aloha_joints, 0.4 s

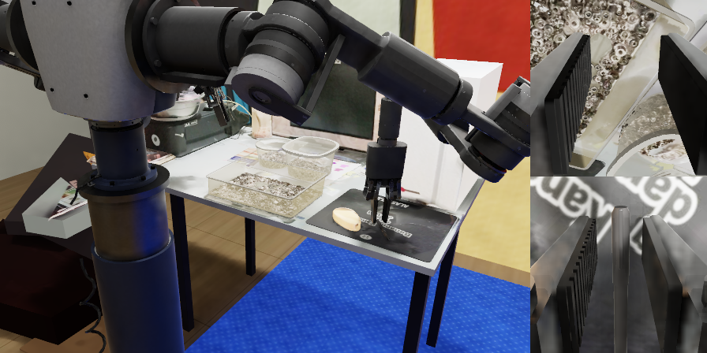R joints -47 40 48 -103 63 103 1, 422 -421 27, 0 0 -100, 59 -81 0, 20. L joints 29 103 -62 -86 145 -124 11, 449 87 197, 14 -28 -95, 90 44 0, 30. Camera -541 -698 539, 78 50 -39, 54 -84 0
[0.513, 1.801, -1.091, -1.504, 2.534, -2.172, 0.189, 0.40, -0.828, 0.701, 0.841, -1.802, 1.101, 1.805, 0.024, 0.27]

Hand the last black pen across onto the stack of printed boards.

[0.513, 1.801, -1.091, -1.504, 2.534, -2.172, 0.189, 0.42, -0.811, 0.692, 0.777, -1.783, 1.109, 1.755, 0.030, 0.22]
